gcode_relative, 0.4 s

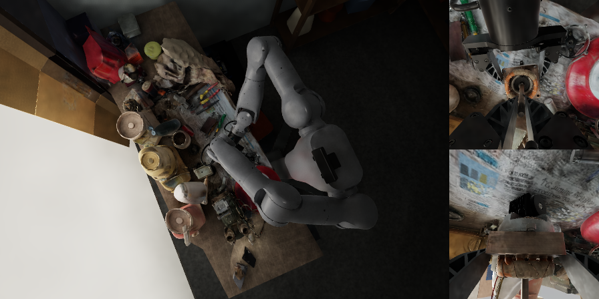R 314 -198 80, 67 47 -57, -58 82 0, 75. L 325 -190 172, -1 -1 -100, -48 88 0, 8. Camera 361 -79 1352, -5 -11 -99, -92 39 0

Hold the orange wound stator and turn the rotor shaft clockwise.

T1 G91 G1 X0.0 Y0.0 Z0.0 A0.0 B0.0 C0.0 S34.1
T2 G91 G1 X-1.3 Y0.1 Z0.2 A0.1 B-0.4 C-37.4 S0.0
